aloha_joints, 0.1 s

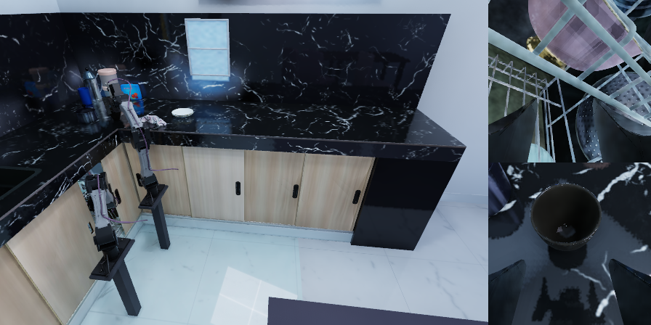R joints -44 85 119 -56 1 0, 270 -494 78, 66 -65 -36, -70 -71 0, 86. L joints -57 148 75 53 -62 117, 406 -101 -360, 98 10 -16, -19 69 -69, 57. Camera -712 956 649, 10 -85 -52, -99 -12 0
[-1.002, 2.591, 1.313, 0.924, -1.080, 2.043, 0.66, -0.765, 1.480, 2.083, -0.976, 0.011, -0.003, 0.98]

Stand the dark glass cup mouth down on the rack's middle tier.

[-1.002, 2.597, 1.311, 0.936, -1.090, 2.049, 0.67, -0.766, 1.548, 2.120, -0.937, 0.007, -0.003, 0.99]
